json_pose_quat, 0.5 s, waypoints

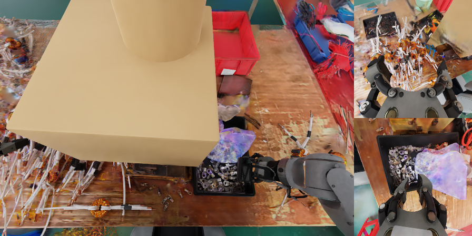R 299 -219 167, 23 50 -83, 97 -15 18, 21. L 351 447 393, 75 -31 -59, -37 -93 2, 121. Camera 197 24 802, 42 -1 -91, 0 -100 1
{"right": {"position": [0.299, -0.219, 0.167], "rotation": [0.112, -0.711, -0.641, -0.266], "gripper": 0.021}, "left": {"position": [0.351, 0.447, 0.393], "rotation": [0.096, 0.876, -0.162, 0.444], "gripper": 0.121}}

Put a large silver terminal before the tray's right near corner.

{"right": {"position": [0.273, -0.159, 0.119], "rotation": [0.119, -0.538, -0.824, -0.132], "gripper": 0.020}}
